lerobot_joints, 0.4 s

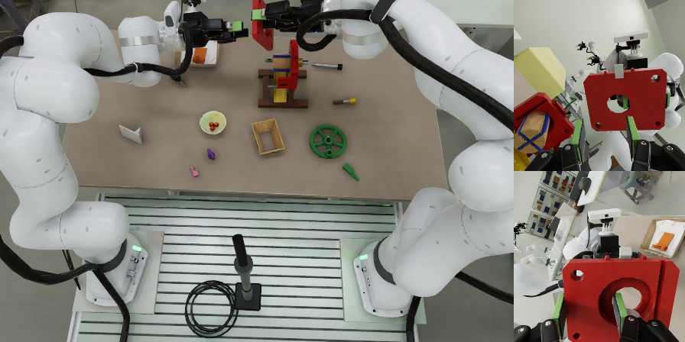R joints 68 -11 -40 -122 81 135 -40, 512 -5 342, 17 93 -31, 37 -36 -86, 57. L joints 3 20 -14 -115 -101 87 73, 547 44 269, -8 -96 26, -41 27 87, 53. Camera -204 -17 1076, 38 0 -92, 4 -100 1
{"right_j1.pos": 68.2, "right_j2.pos": -10.8, "right_j3.pos": -40.3, "right_j4.pos": -122.3, "right_j5.pos": 81.3, "right_j6.pos": 135.4, "right_j7.pos": -40.3, "right_grip.pos": 65, "left_j1.pos": 3.2, "left_j2.pos": 20.2, "left_j3.pos": -14.1, "left_j4.pos": -115.1, "left_j5.pos": -100.6, "left_j6.pos": 86.7, "left_j7.pos": 73.1, "left_grip.pos": 60}

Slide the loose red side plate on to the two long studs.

{"right_j1.pos": 69.0, "right_j2.pos": -8.6, "right_j3.pos": -41.2, "right_j4.pos": -121.0, "right_j5.pos": 85.8, "right_j6.pos": 132.6, "right_j7.pos": -44.4, "right_grip.pos": 19, "left_j1.pos": 3.2, "left_j2.pos": 20.2, "left_j3.pos": -14.2, "left_j4.pos": -115.1, "left_j5.pos": -100.7, "left_j6.pos": 86.7, "left_j7.pos": 73.1, "left_grip.pos": 60}
